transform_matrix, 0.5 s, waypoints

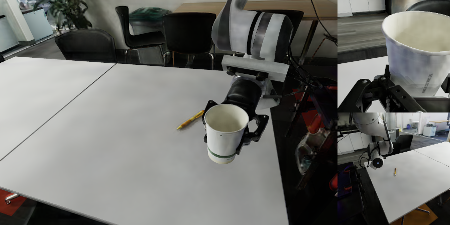R 446 186 106, 28 91 -32, 96 -30 -1, 68. Camera 460 494 427, 25 -75 -61, -96 -26 -7
matrix: 0.100 0.955 0.279 0.446 0.301 -0.296 0.907 0.186 0.948 -0.007 -0.317 0.106; gripper: 0.068

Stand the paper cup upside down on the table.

matrix: -0.445 0.833 0.328 0.477 0.415 -0.133 0.900 0.086 0.793 0.537 -0.287 0.153; gripper: 0.067
